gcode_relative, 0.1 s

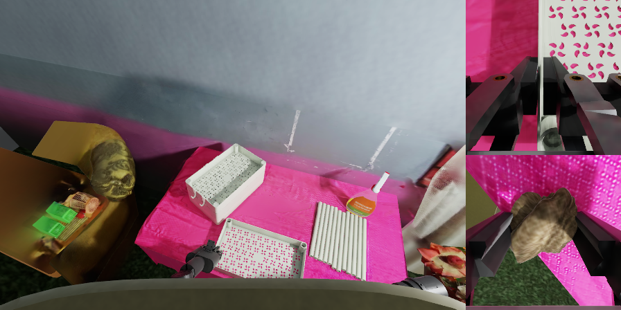R 247 -410 16, 0 0 -100, 59 -81 0, 51. L 478 74 41, 54 -19 -82, -33 -94 0, 4. Base. Camera 118 1 977, 70 0 -72, 0 -100 0

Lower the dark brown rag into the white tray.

T1 G91 G1 X-0.1 Y0.0 Z6.4 A0.0 B0.0 C0.0 S46.3
T2 G91 G1 X0.0 Y0.0 Z0.0 A0.0 B0.0 C0.0 S0.0
